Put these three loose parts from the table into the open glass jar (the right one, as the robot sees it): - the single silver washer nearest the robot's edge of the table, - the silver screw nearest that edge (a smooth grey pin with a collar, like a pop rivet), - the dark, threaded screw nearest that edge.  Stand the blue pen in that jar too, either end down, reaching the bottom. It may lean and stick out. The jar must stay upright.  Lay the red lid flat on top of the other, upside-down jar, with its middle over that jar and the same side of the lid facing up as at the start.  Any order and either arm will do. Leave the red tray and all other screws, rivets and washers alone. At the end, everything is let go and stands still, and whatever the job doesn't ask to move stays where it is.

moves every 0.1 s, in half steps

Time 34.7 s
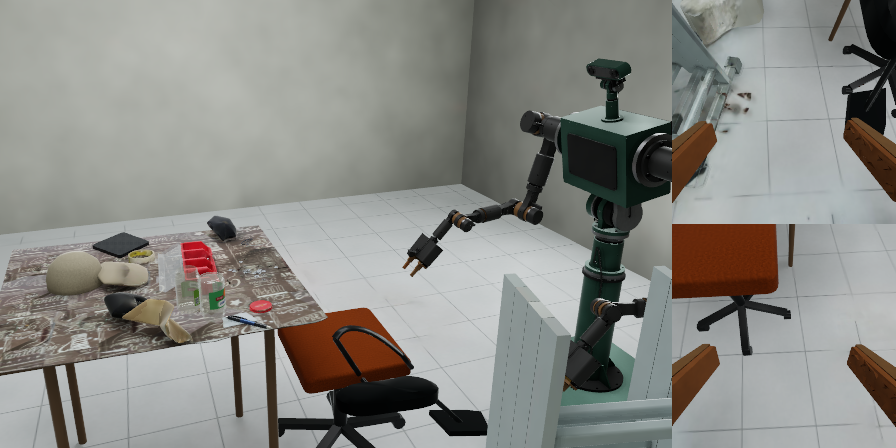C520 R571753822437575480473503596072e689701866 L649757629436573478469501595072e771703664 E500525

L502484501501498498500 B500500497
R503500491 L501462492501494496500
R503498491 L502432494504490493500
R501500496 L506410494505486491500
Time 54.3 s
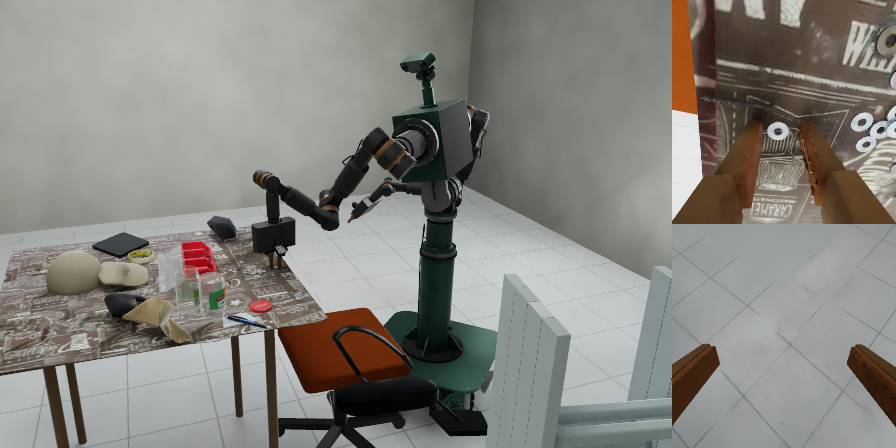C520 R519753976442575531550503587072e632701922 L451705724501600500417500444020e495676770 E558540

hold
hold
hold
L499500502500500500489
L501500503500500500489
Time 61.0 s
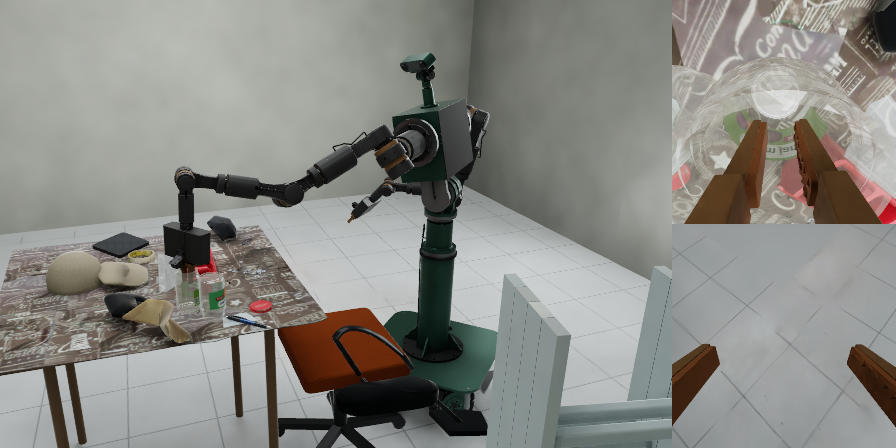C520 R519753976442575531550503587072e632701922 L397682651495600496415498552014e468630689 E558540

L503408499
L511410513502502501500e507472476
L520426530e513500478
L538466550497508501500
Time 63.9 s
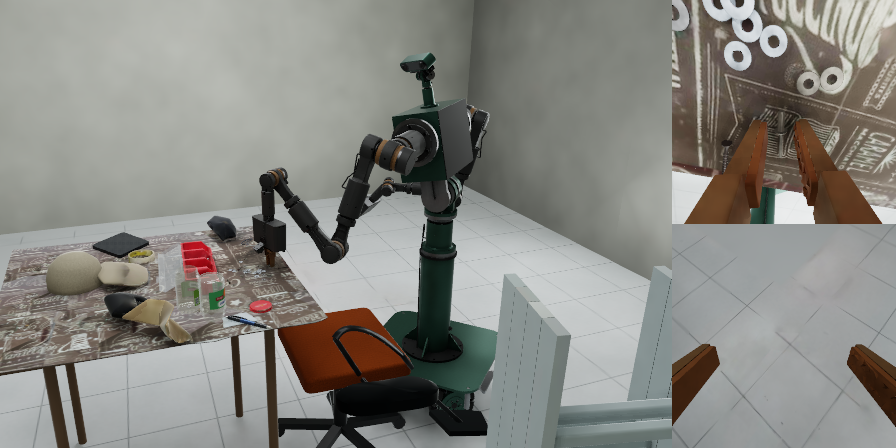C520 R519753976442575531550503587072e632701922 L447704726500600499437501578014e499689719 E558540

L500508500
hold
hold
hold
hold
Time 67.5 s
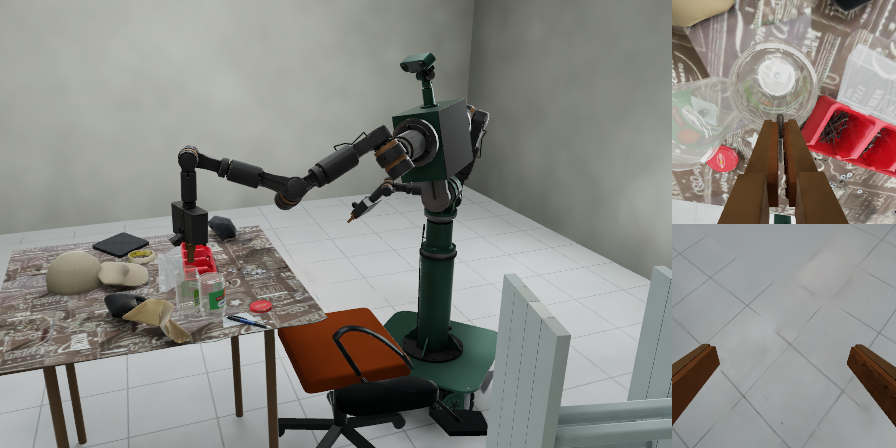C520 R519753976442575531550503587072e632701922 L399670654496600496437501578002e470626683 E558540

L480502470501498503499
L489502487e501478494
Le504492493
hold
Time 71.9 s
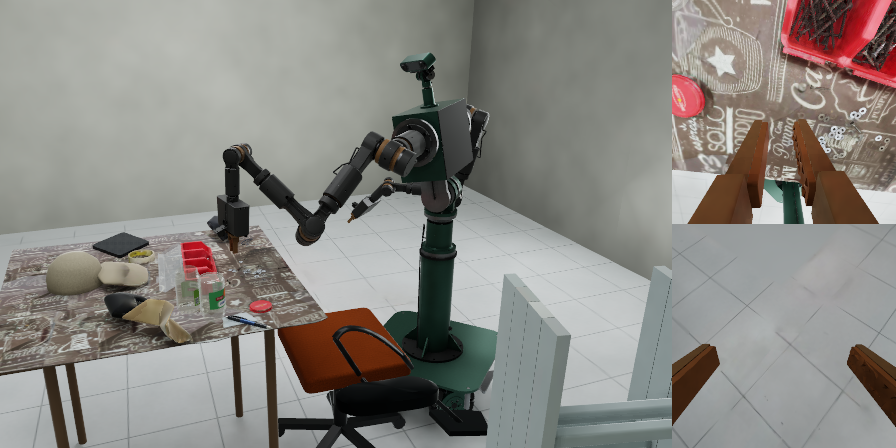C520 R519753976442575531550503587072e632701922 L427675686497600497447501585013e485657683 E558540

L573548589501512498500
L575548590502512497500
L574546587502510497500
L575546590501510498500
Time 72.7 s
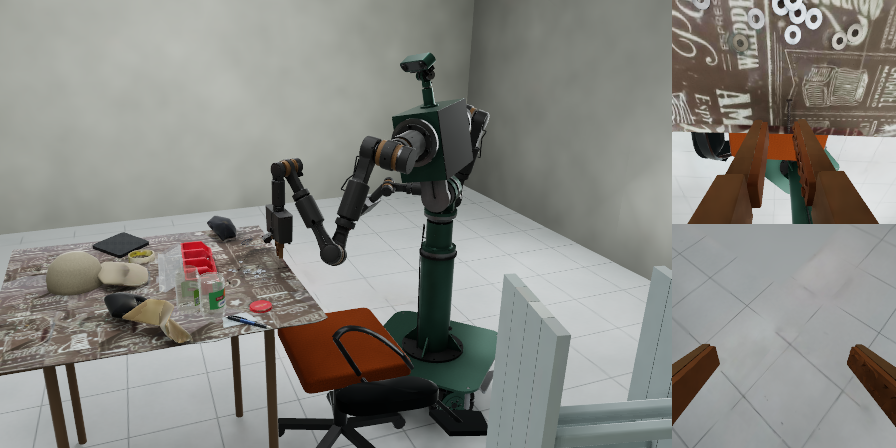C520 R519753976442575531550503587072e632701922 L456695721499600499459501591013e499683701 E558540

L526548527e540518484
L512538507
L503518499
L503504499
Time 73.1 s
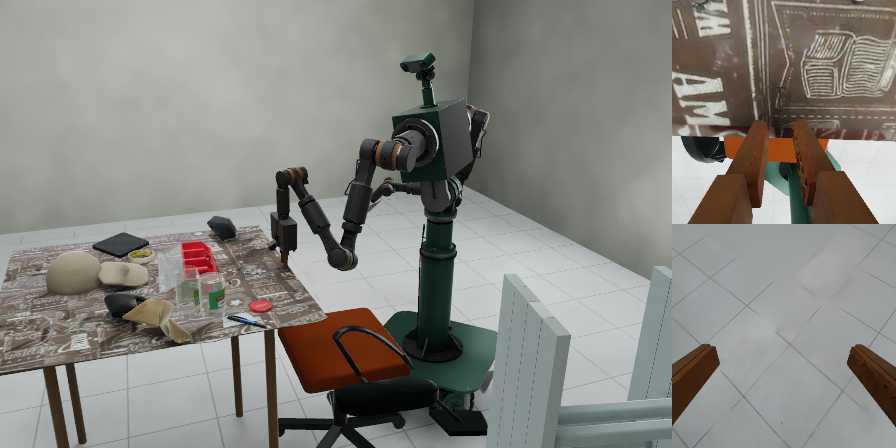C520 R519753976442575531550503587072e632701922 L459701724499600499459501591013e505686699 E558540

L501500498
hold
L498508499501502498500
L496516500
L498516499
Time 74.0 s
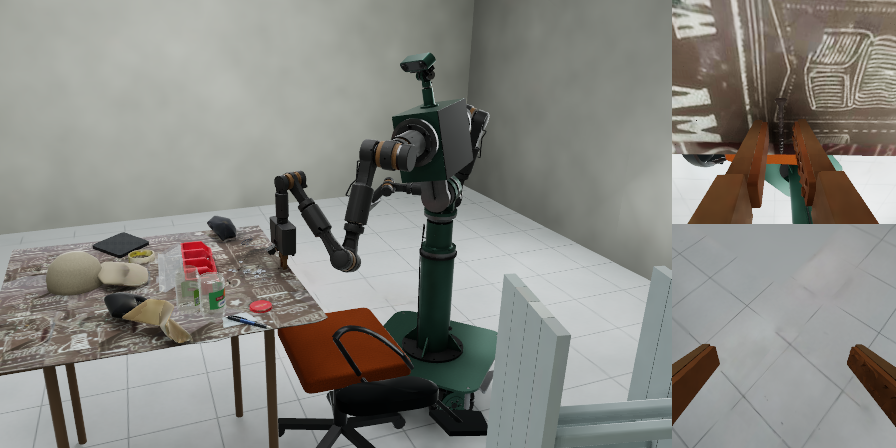C520 R519753976442575531550503587072e632701922 L458705723500600499460501592013e507686698 E558540

hold
hold
hold
L500502500501500498487
L500500500500500500487
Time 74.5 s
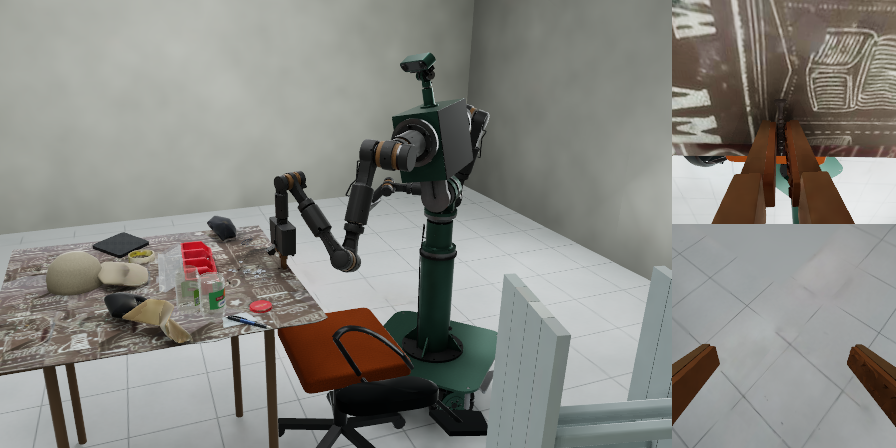C520 R519753976442575531550503587072e632701922 L458705723500600499460501592003e507686698 E558540

hold
hold
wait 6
L499480497
L498460496
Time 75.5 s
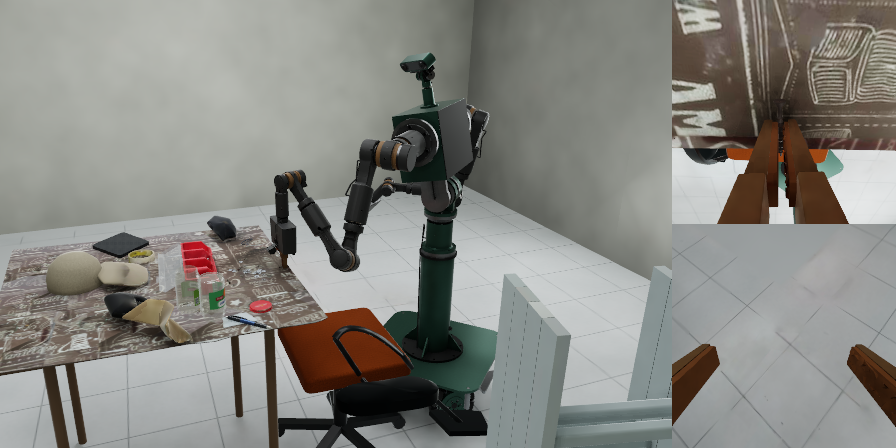C520 R519753976442575531550503587072e632701922 L459703723501600499460502592002e506686698 E558540

L485446486
L476438477
L483462485
L492490498
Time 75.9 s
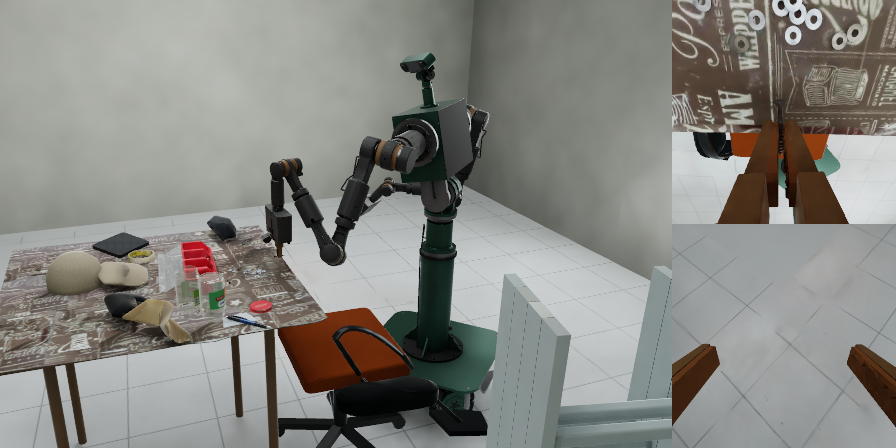C520 R519753976442575531550503587072e632701922 L455693720500600499460501591002e498681698 E558540

hold
hold
L491494488
L479488476
L463478456
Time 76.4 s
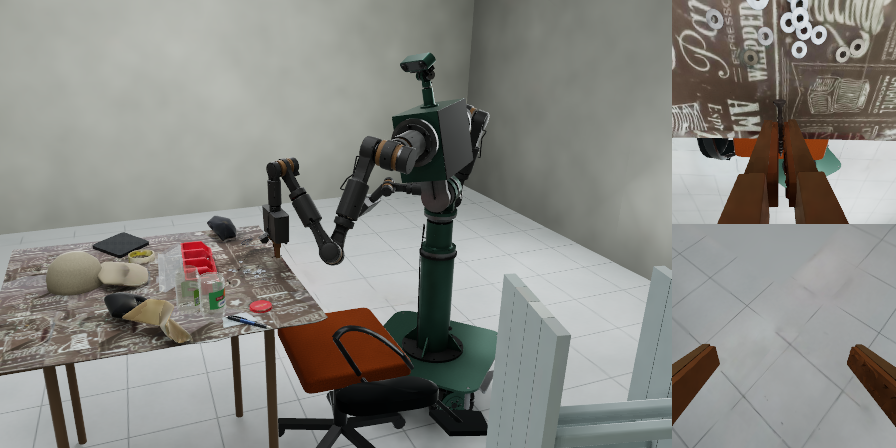C520 R519753976442575531550503587072e632701922 L452692716501600499460501592002e497679696 E558540

L448466438
L436458423500498504499e472440444
L428454414e473432443
L425450406
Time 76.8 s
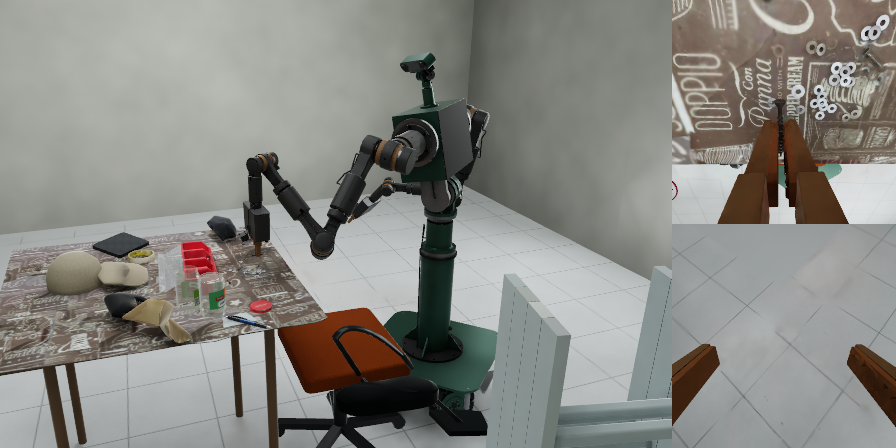C520 R519753976442575531550503587072e632701922 L438684700499600499460501592002e491667686 E558540

L427450411498500503499
L427450411
L428452409496498502499
L427452407
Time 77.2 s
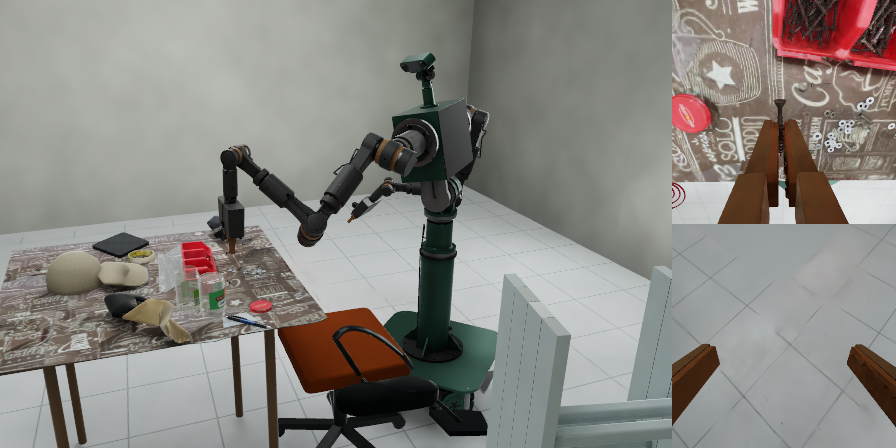C520 R519753976442575531550503587072e632701922 L422674680497600498460501592002e485649677 E558540

L428454409
L426466408499498502499
L423476406500498504499
L436492419
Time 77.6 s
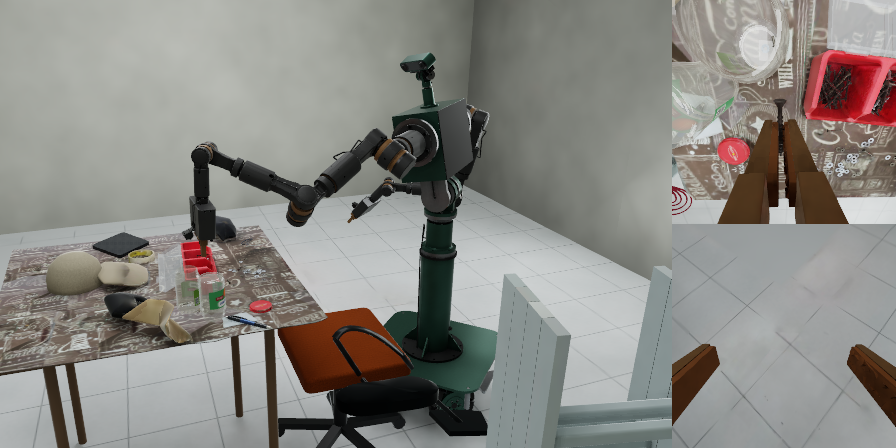C520 R519753976442575531550503587072e632701922 L406669661495600497460501592002e478629674 E558540

L445508431
L460506453501498503499
L476502474
L488502488
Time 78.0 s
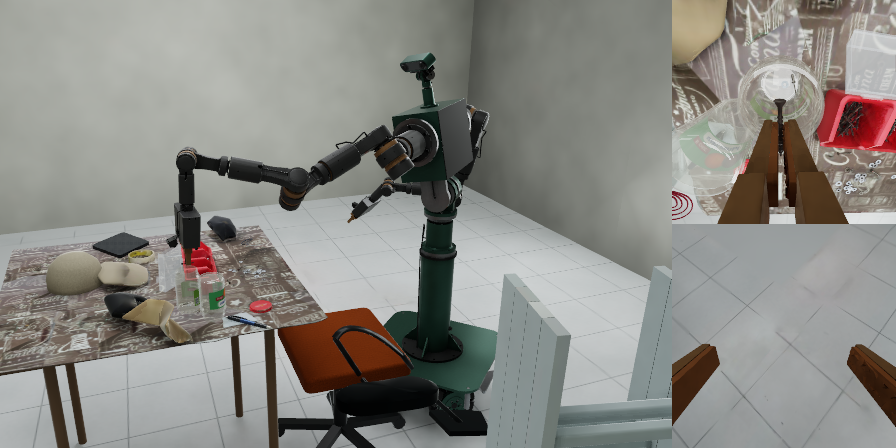C520 R519753976442575531550503587072e632701922 L398670651494600497459500591002e473619677 E558540

hold
hold
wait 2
L497516501497502501499
L497532501
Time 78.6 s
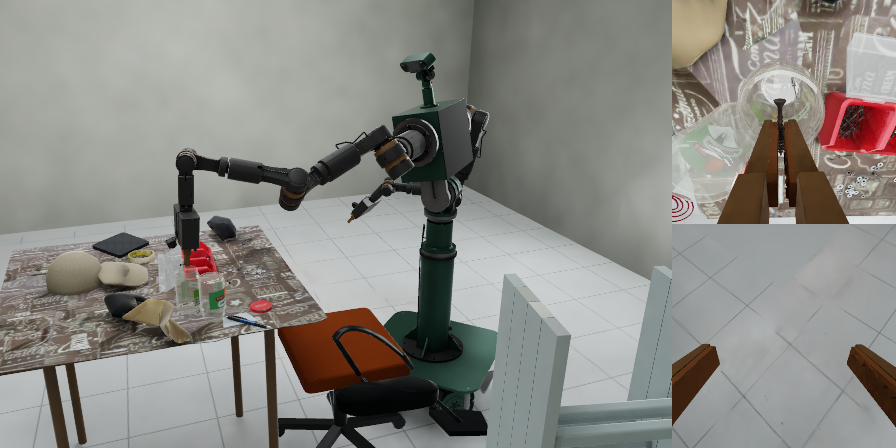C520 R519753976442575531550503587072e632701922 L398672651494600496460501592002e473620677 E558540

L498552499
L497566498
L498556499
L501544498
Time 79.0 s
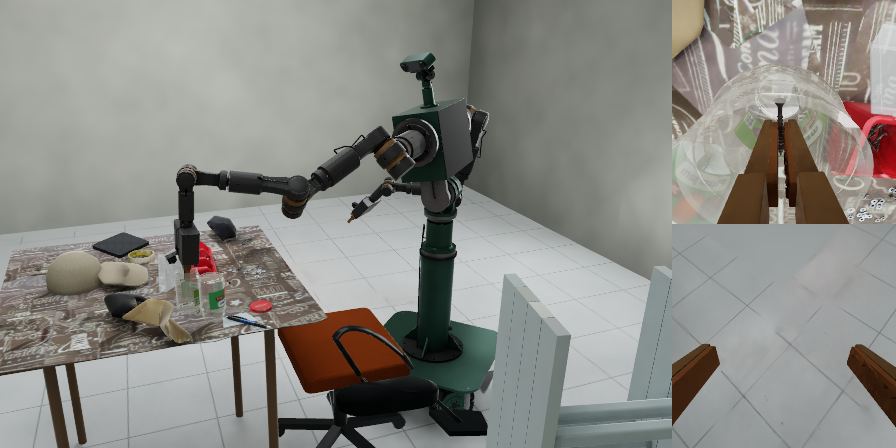C520 R519753976442575531550503587072e632701922 L397683651494600496460501592002e474626678 E558540

L500530500
L500518500
L501508498
hold
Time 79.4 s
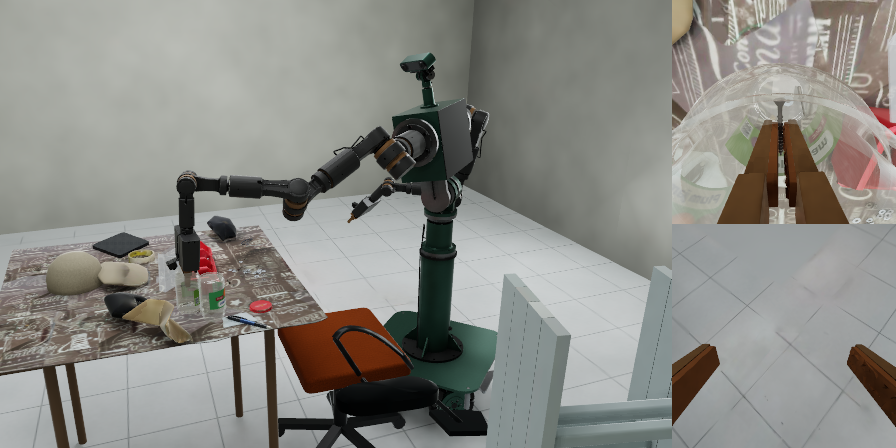C520 R519753976442575531550503587072e632701922 L397687651494600496460501592002e474628678 E558540

hold
hold
hold
L499500502497500501514
L500500500497500501511
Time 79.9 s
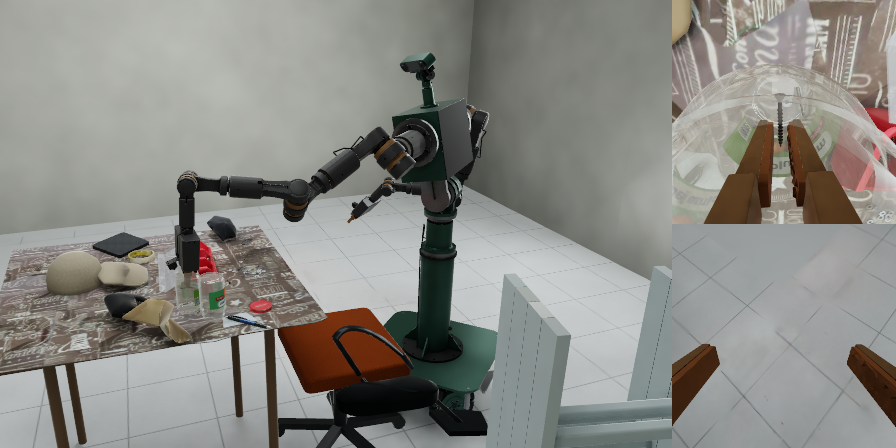C520 R519753976442575531550503587072e632701922 L397687651494600495460502592011e474628678 E558540

L500502500500500500505
hold
hold
hold
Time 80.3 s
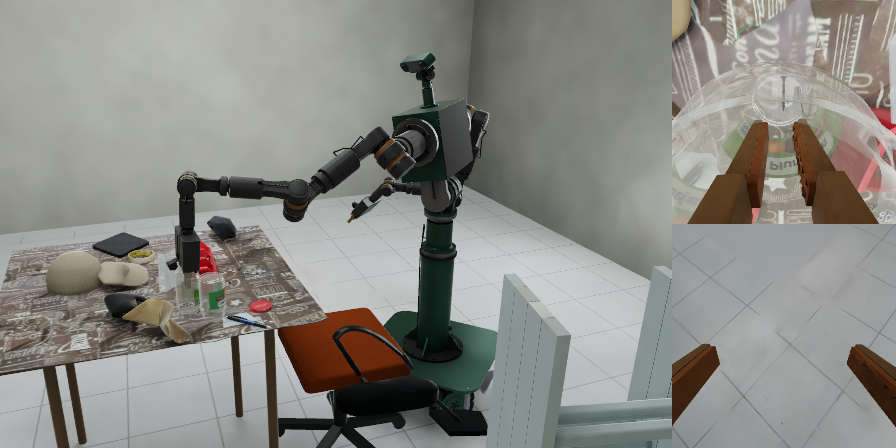C520 R519753976442575531550503587072e632701922 L397687651494600495460502592013e474628678 E558540

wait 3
L500486500
L500470500
L501442503
L500422504
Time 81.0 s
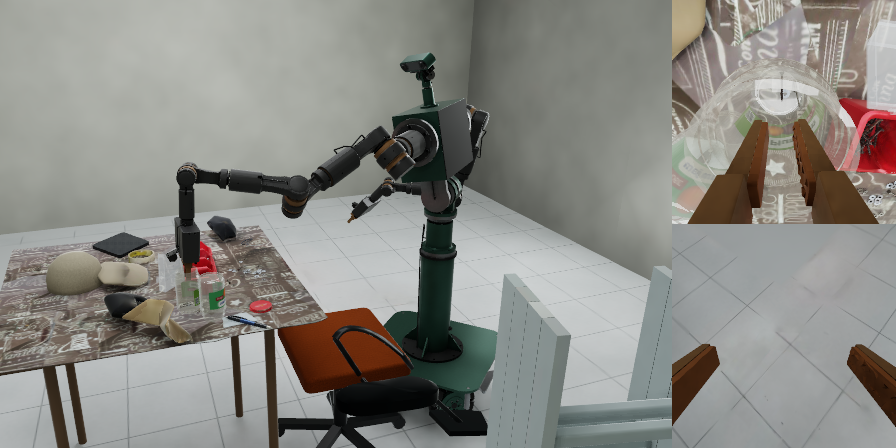C520 R519753976442575531550503587072e632701922 L397679652494600496461502592013e474625677 E558540

L511416502
L526416499501502503500
L550450490499514513500
L543482490498514515500
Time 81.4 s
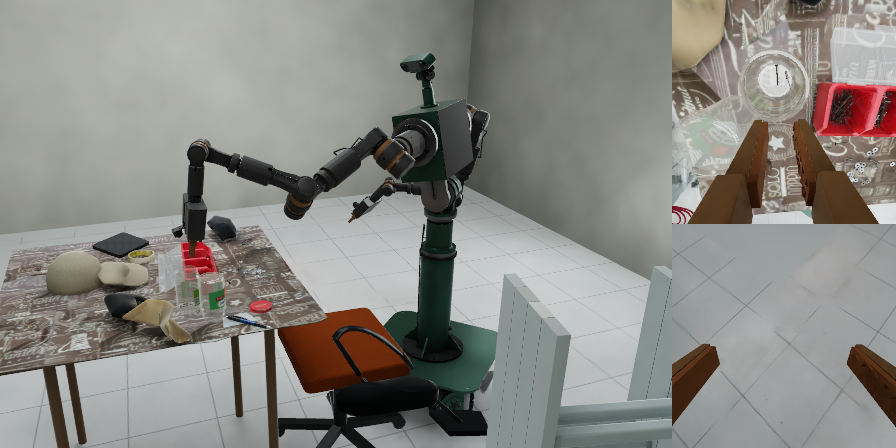C520 R520753976442575531550503586072e633701922 L403664653487599497466499594013e481627671 E558540

L563498479494518515500
L588510472499530530500
L603528462500536537500
L601556452499534534500
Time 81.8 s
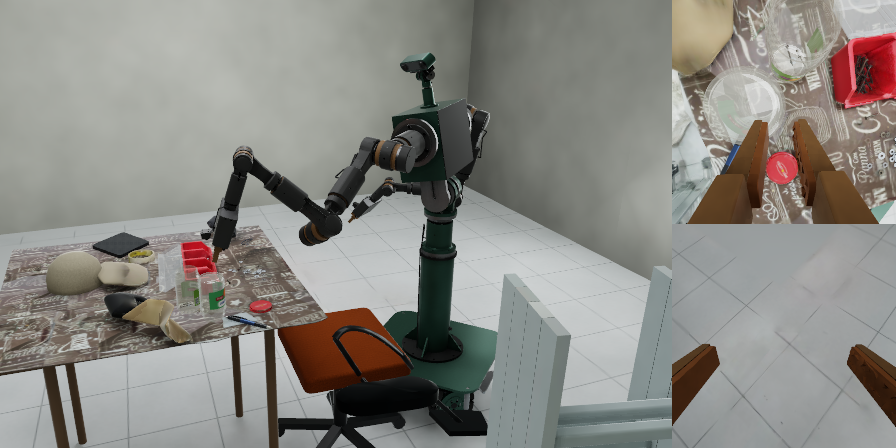C520 R520753976442575531550503586072e633701922 L421667646465594501491495599013e497651669 E558540

L591564446501534535500
L588566447502534536500
L586568448501534535500
L585568445501534535500
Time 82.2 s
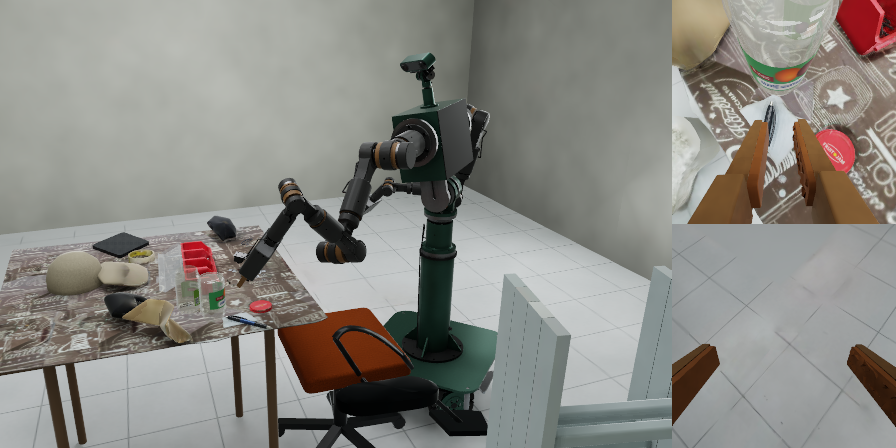C520 R520753976442575531550503586072e633701922 L437678636445582512517497598013e511670674 E558540

L581566447501532535500
L562564460500522523500
L545564470501510510500
L522548485500504504500
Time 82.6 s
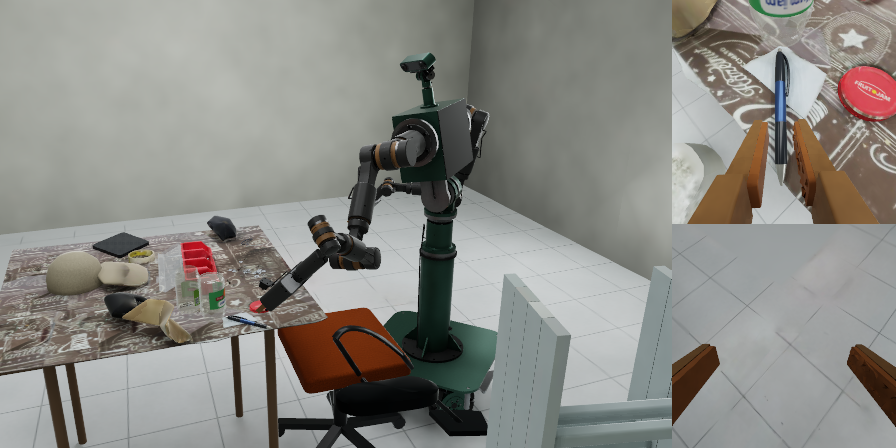C520 R519753976442575531550503587072e632701922 L451694626434571524535501594013e523675675 E558540

L509536496
L502518501
L500506500
hold
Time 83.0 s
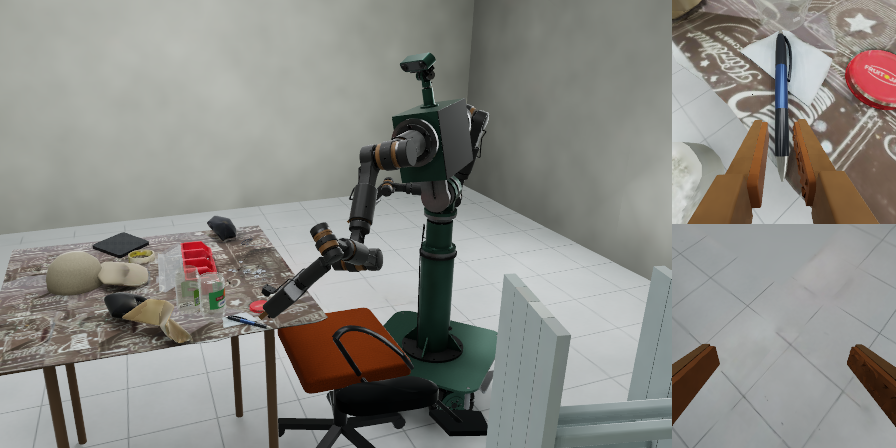C520 R519753975442575531550503587072e632701922 L452697626433571523534501594013e524677675 E558540

hold
hold
L499512502500504500511
L499524502502506501511
L499526502503502499505
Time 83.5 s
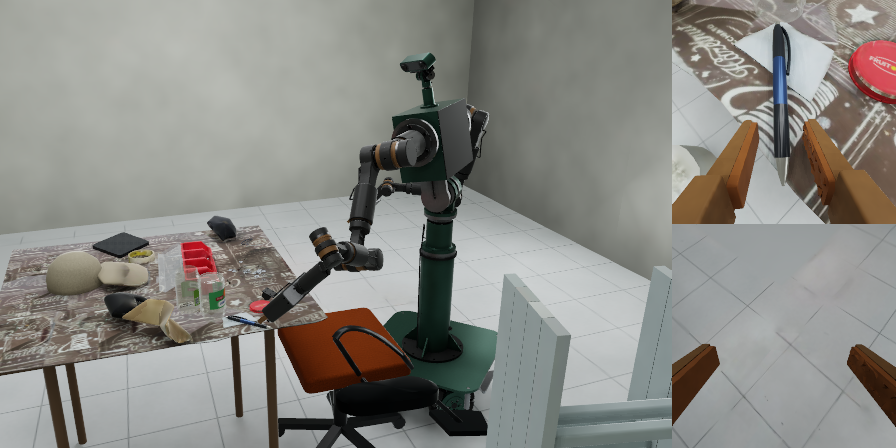C520 R519753975442575531550503587072e632701922 L452700626434570525537501593024e524677675 E558540

L499522502
L502516501
L502512501
L499506502
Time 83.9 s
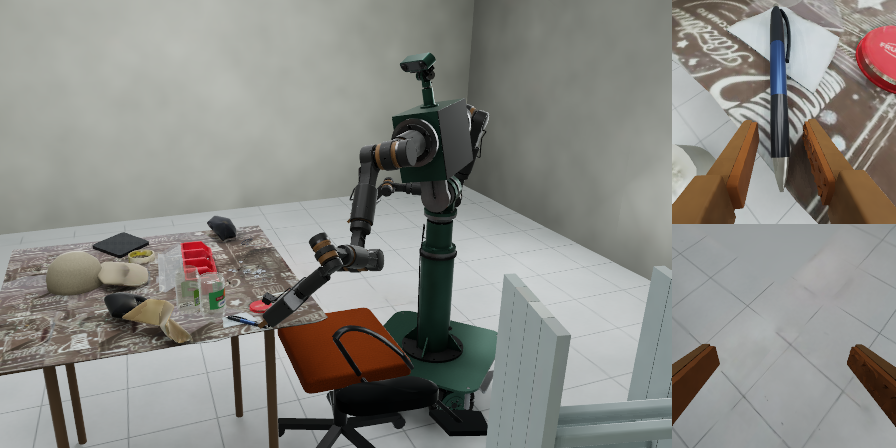C520 R519753975442575531550503587072e632701922 L452703626434570526537500593024e525677676 E558540

hold
hold
hold
L500500500500500500476
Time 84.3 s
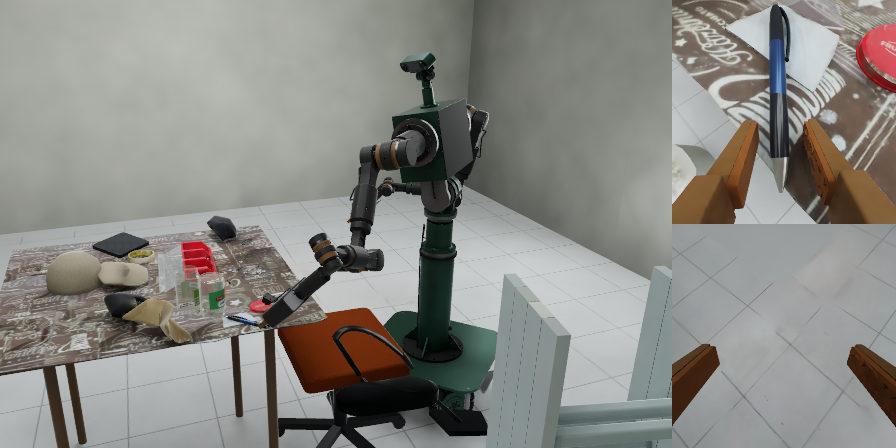C520 R519753975442575531550503587072e632701922 L452703626434570526537500593020e525677676 E558540

L500500500500500500476
L500500500500500500485
L500500500500500500492
L498500499500500500492
L500500500500500500492
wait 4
L505484503
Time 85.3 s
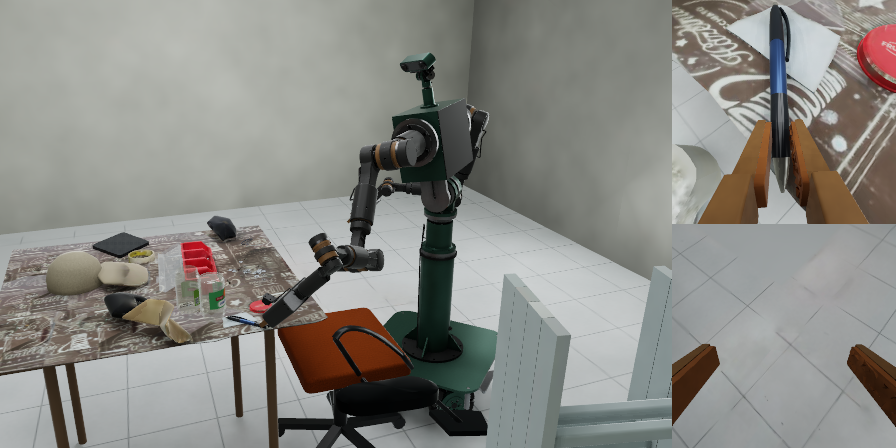C520 R519753975442575531550503587072e632701922 L452703626434570526537500593010e525677676 E558540

L513468505
L516436509496502500492
L514410513494504499492
L494392510470520487492
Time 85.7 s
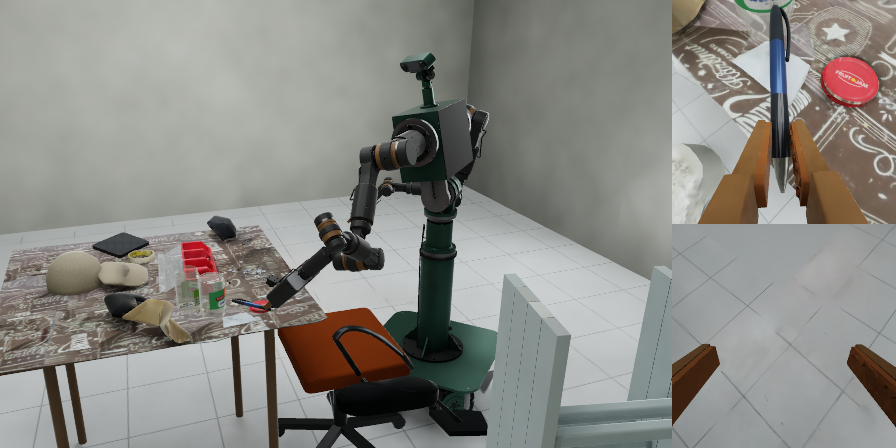C520 R519753975442575531550503587072e632701922 L455688628437574524541504591010e524673672 E558540

L476382509445536475492
L464376509437542473492
L457378510439542474492
L456378509437542473492
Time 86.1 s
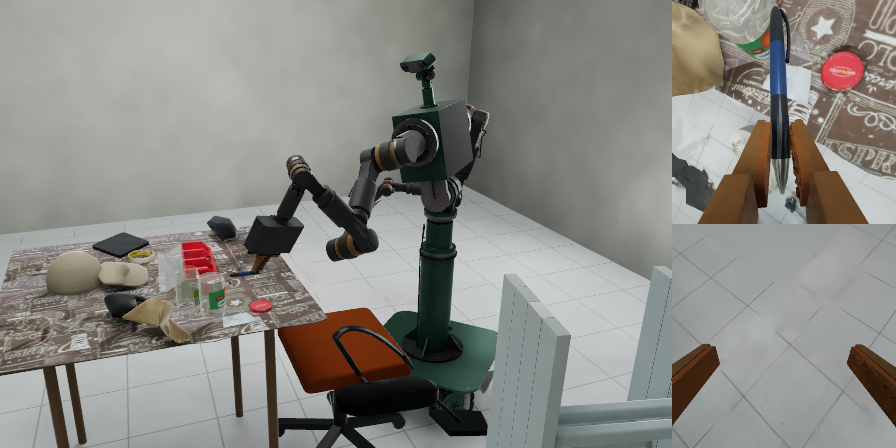C520 R519753975442575531550503587072e632701922 L448662630458591503569529566009e518655660 E558540

L456378509437542473492
L440390520437542473492
L425402530439542474492
L408440543440542472492
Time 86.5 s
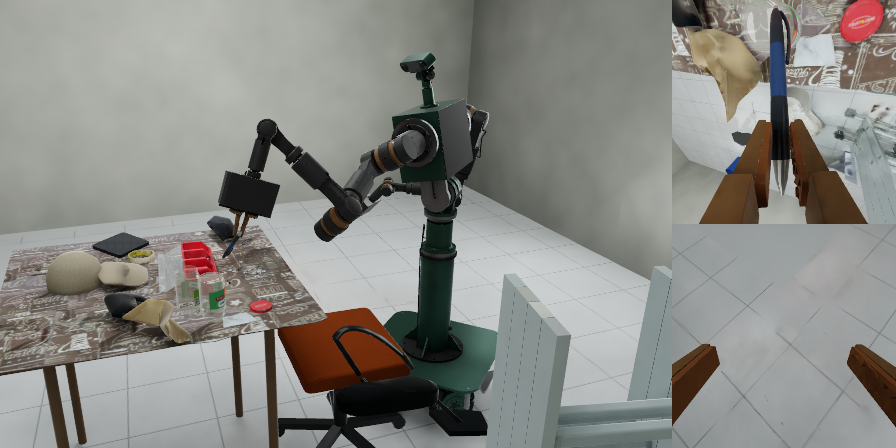C520 R519753975442575531550503587072e632701922 L434641635473592470591534525009e506631655 E558540

L394474554440540472492
L390492561437542470492
L391504559438542471492
L405506551447536476493
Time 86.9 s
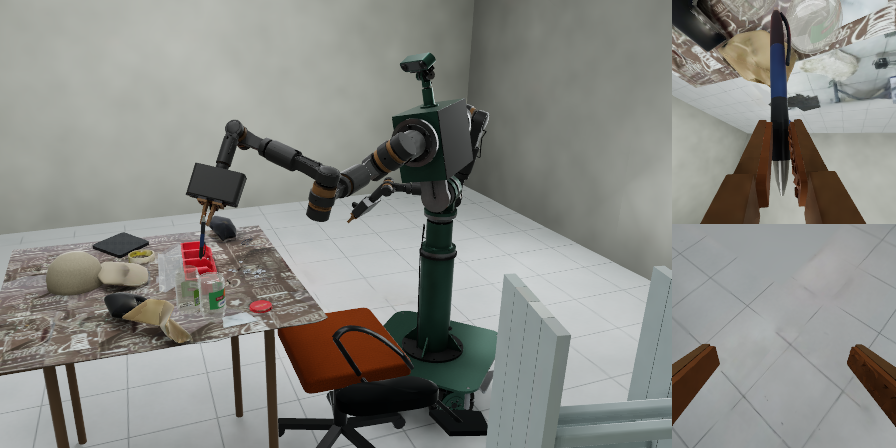C520 R519753976442575531550503587072e632701922 L413639645477578442597519487009e495614659 E558540

L420504546455530478493
L441502533467522485493
L465502521478514490493
L482502511490506494493
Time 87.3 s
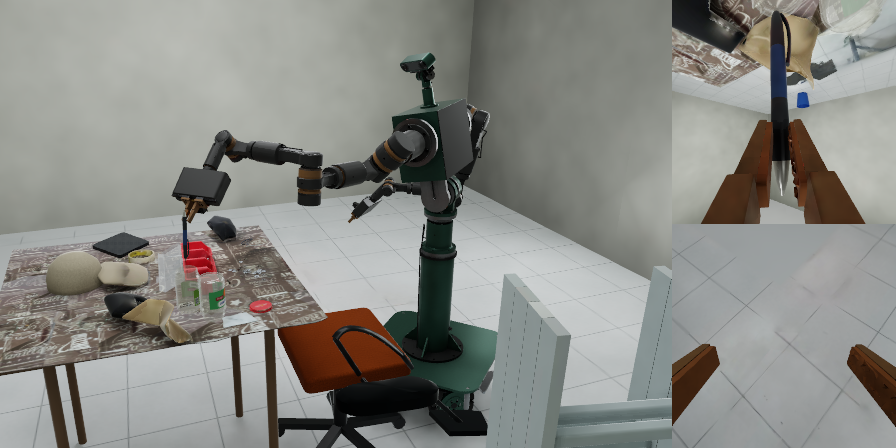C520 R520753976442575531550503586072e633701922 L399639654473564428594501466008e484605667 E558540

L496500502
hold
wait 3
L498518499
L499536497
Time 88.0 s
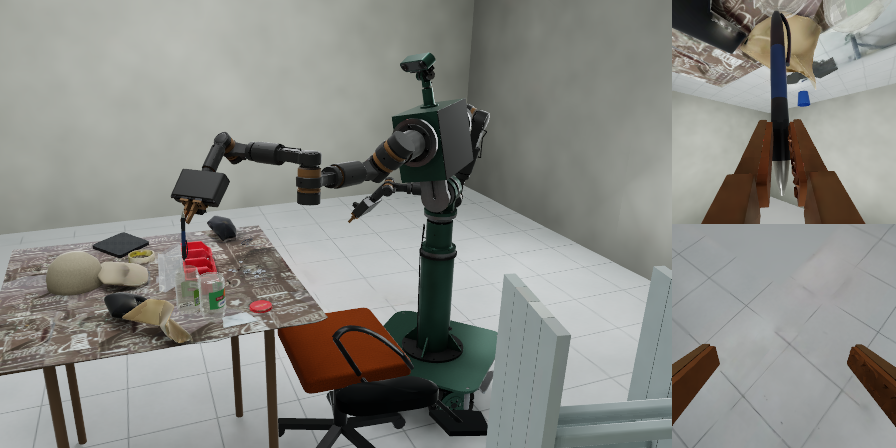C520 R520753976442575531550503586072e633701922 L398641654473563427594500466008e484605668 E558540

L501566494
L500592493
L501598491
L501594491
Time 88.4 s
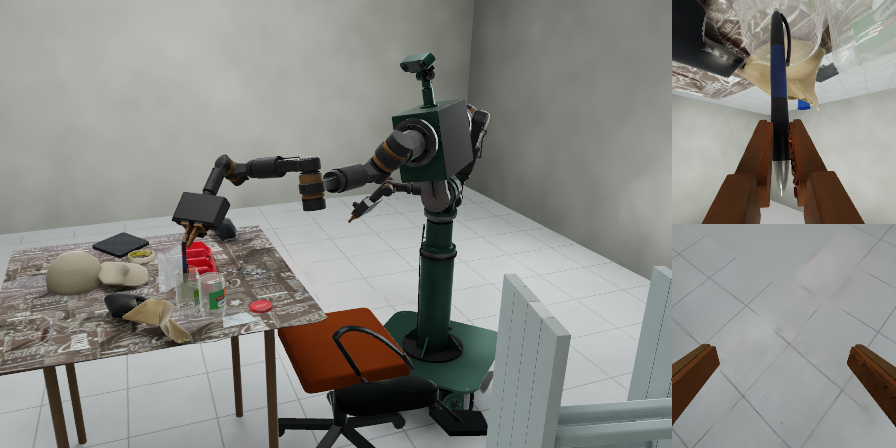C520 R520753976442575531550503586072e633701922 L397660653473563428594501466008e484609667 E558540

L501572494
L503552495
L502530497
L501518498
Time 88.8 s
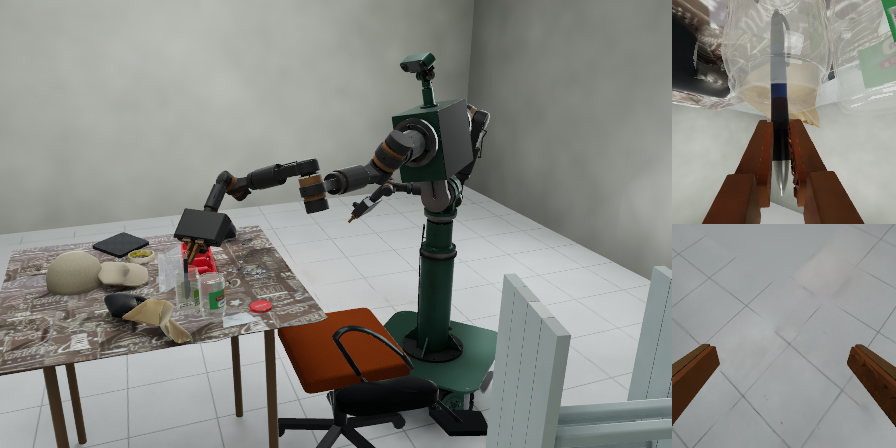C520 R520753976442575531550503586072e633701922 L398670652474564427594500466008e483610668 E558540

L498508499
L501502498
hold
hold
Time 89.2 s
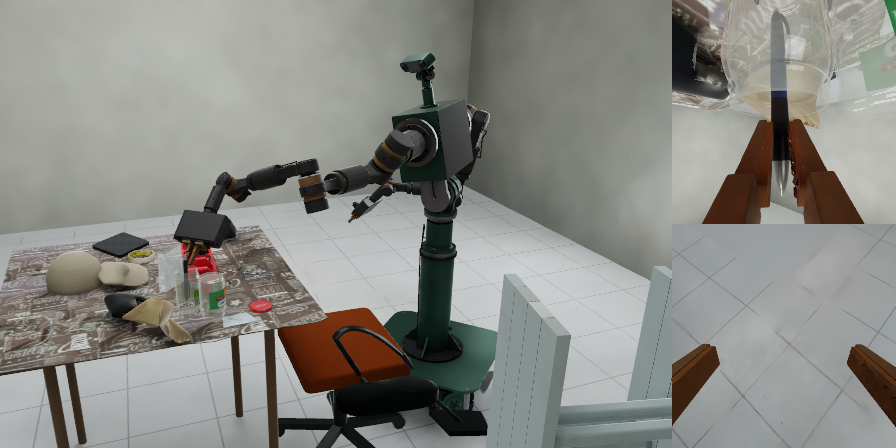C520 R520753976442575531550503586072e633701922 L397671652474563427594500466008e483610668 E558540

L500500500500500500527
L500500500500500500527
L500500500500500500520
L500500500500500500509
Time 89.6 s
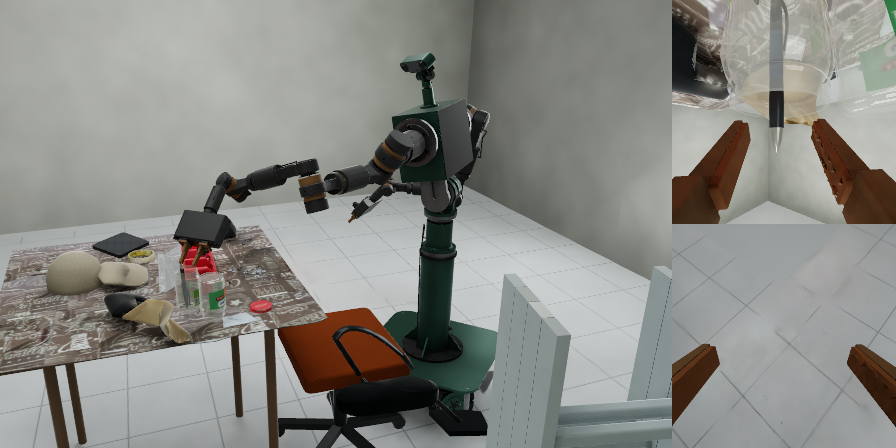C520 R520753976442575531550503586072e633701922 L398671652474563427594500466034e483610668 E558540

hold
hold
hold
hold
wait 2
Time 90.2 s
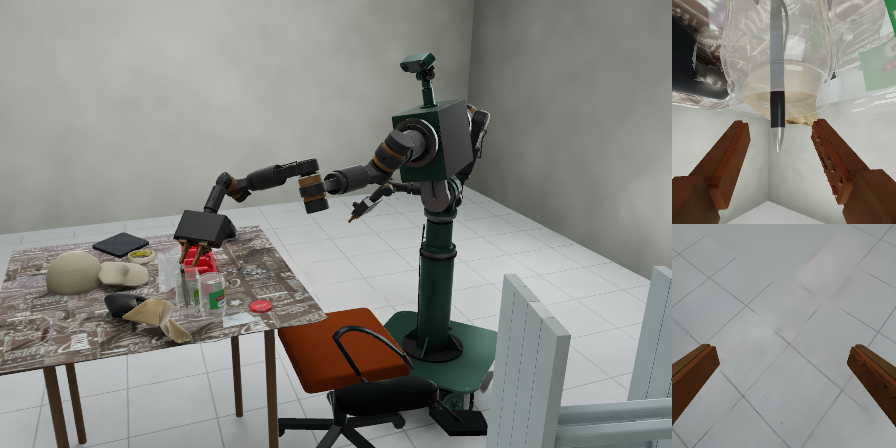C520 R520753976442575531550503586072e633701922 L398671652474563427594500466034e483610668 E558540

hold
hold
hold
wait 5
L503486506500500500538
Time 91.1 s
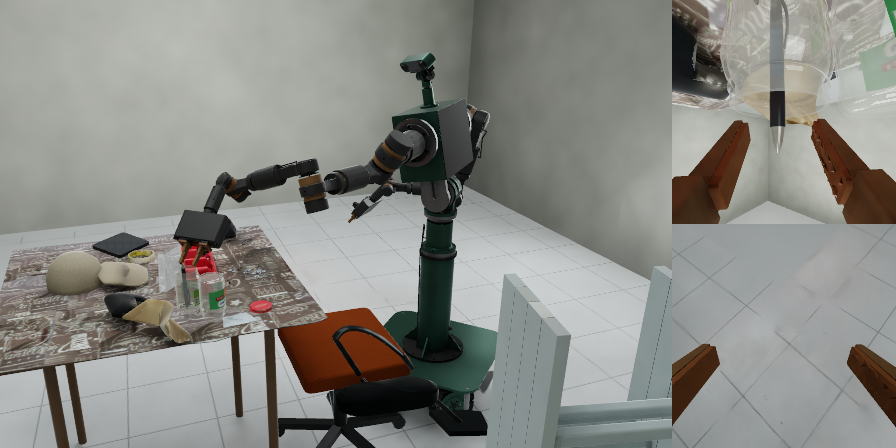C520 R520753976442575531550503586072e633701922 L398671652474563427594500466039e483610668 E558540

L507472516500500500538
L519456527502498501528
L530442536502496504517
L540458527511472513505
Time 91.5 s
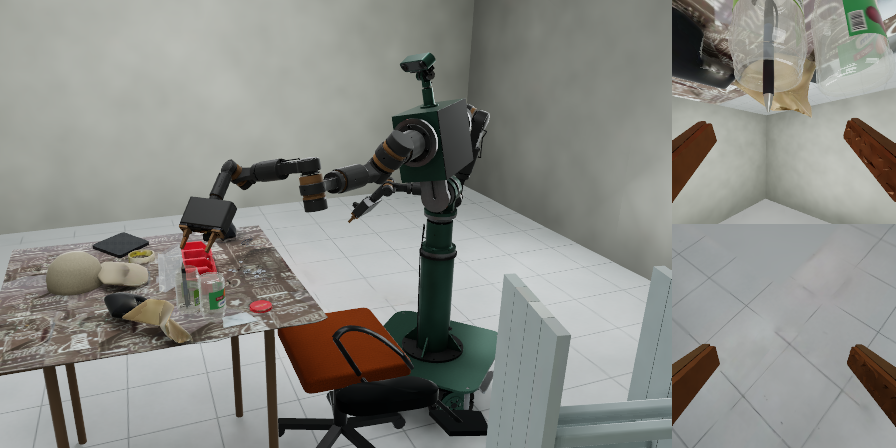C520 R520753976442575531550503586072e633701922 L403662658477564427596503472072e484609667 E558540

L546478517520450521500
L548492509522446522500
L554502503522446522500
L554514499522444522500
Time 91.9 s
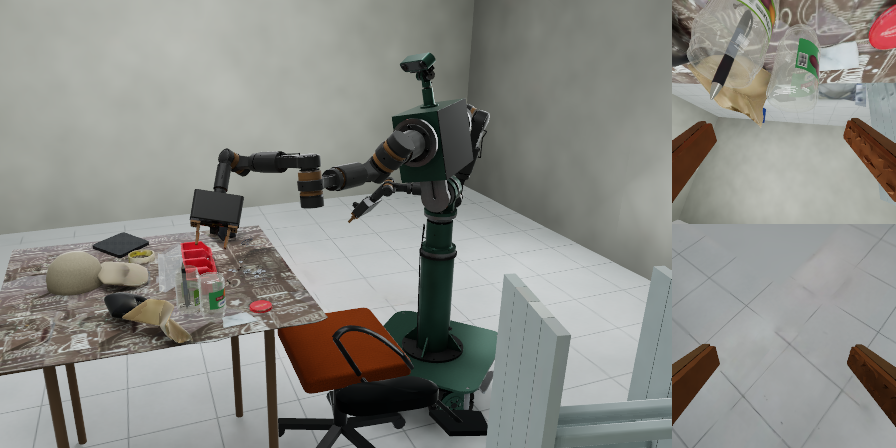C520 R520753976442575531550503586072e633701922 L415661660495573432597521515072e484607667 E558540

L549524498522444522500
L547530495522444522500
L543536493522444522500
L540540491522442522500
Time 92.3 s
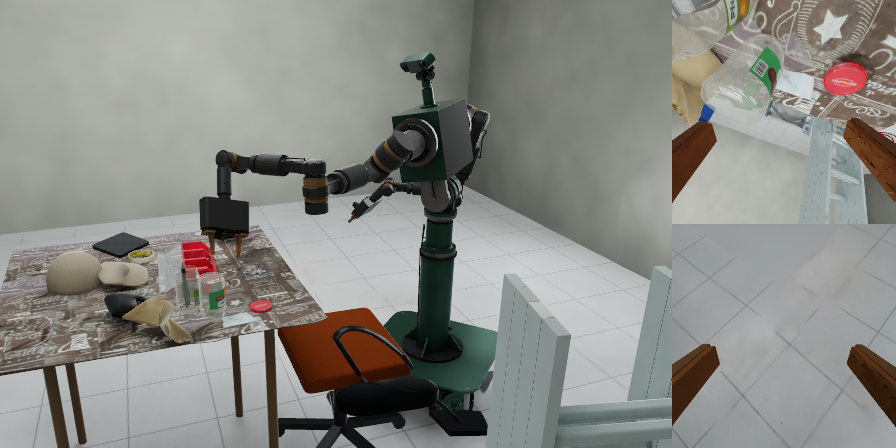C520 R520753976442575531550503586072e633701922 L425668659508584446576530558072e488611664 E558540

L538540490522444522500
L540542491524444523500
L539542492524444523500
L537542491522444522500
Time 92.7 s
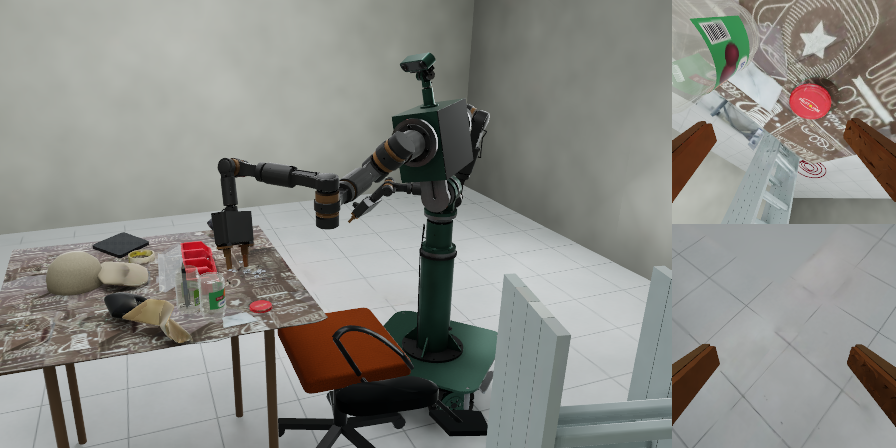C520 R520753976442575531550503586072e633701922 L432675657512592463543529586072e496619659 E558540

L537542491522444522500
L539542492524444523500
L537542491524444523500
L537546491524442523500
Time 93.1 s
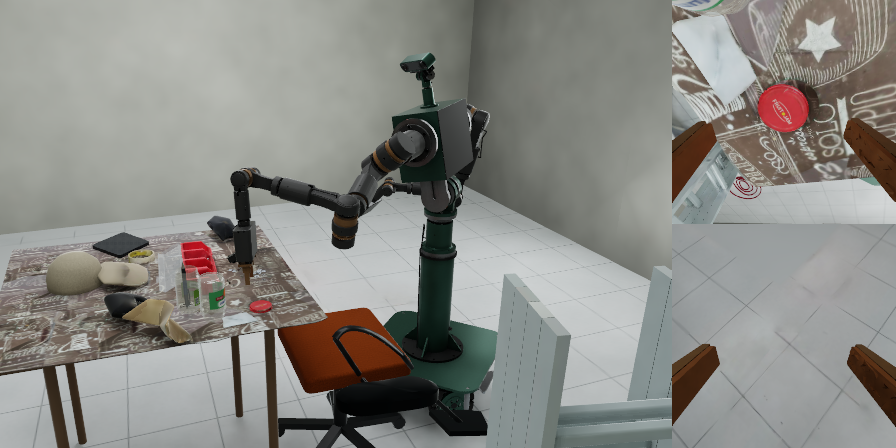C520 R520753976442575531550503586072e633701922 L441686656506599486491514599072e510635654 E558540

L535546492524442523500
L529550494516462516500
L526556494509478508500
L518548497505490503500
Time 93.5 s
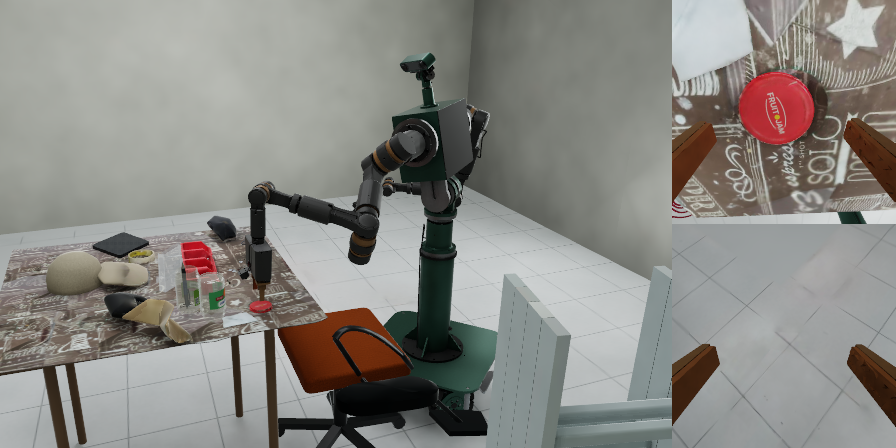C520 R519753976442575531550503587072e633701922 L447696654497600497465502594072e522647654 E558540

L507538500
L502518501
hold
hold
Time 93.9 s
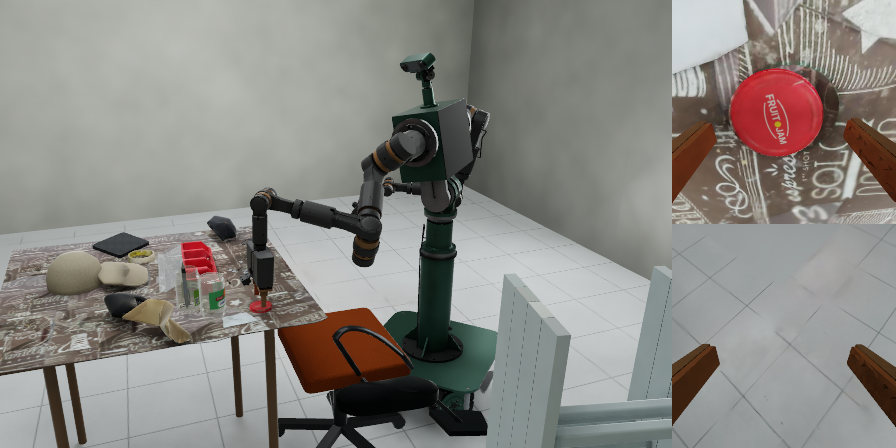C520 R519753976442575531550503587072e632701922 L447700654497600498464501593072e524649655 E558540

hold
L501510498
L504520498
L504520498
L503518499
